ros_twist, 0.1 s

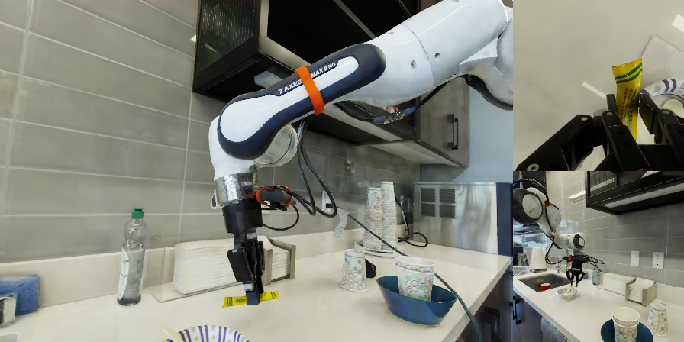R 582 218 105, -27 -9 -96, -53 85 6, 24. Camera 235 532 289, 76 -65 8, -65 -75 7

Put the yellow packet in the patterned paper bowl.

twist: {linear: {x: -0.024, y: 0.134, z: -0.075}, angular: {x: -0.16, y: 0.12, z: -0.51}}
gripper: {position: 0.000}
